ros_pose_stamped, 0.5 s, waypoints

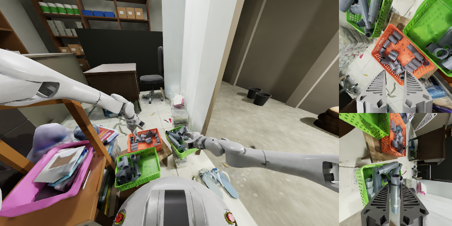R 585 -104 176, 74 33 -59, 55 20 81, 36. L 638 273 186, 37 1 -93, -82 47 -33, 65. Base. Camera 39 23 759, 84 0 -54, 0 -100 0
right_pose: {position: {x: 0.5849, y: -0.1044, z: 0.1763}, orientation: {x: 0.501, y: 0.736, z: 0.388, w: 0.237}}
right_gripper: {position: 0.0359}
left_pose: {position: {x: 0.6377, y: 0.2730, z: 0.1858}, orientation: {x: -0.508, y: 0.840, z: -0.094, w: 0.165}}
left_gripper: {position: 0.0651}
base: {forward: 0.0000, left: 0.0000, turn_left: 0.000}

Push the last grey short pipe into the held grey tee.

right_pose: {position: {x: 0.5845, y: -0.1040, z: 0.1713}, orientation: {x: 0.519, y: 0.723, z: 0.392, w: 0.234}}
right_gripper: {position: 0.0000}
left_pose: {position: {x: 0.6376, y: 0.2733, z: 0.1858}, orientation: {x: -0.508, y: 0.840, z: -0.094, w: 0.165}}
left_gripper: {position: 0.0659}
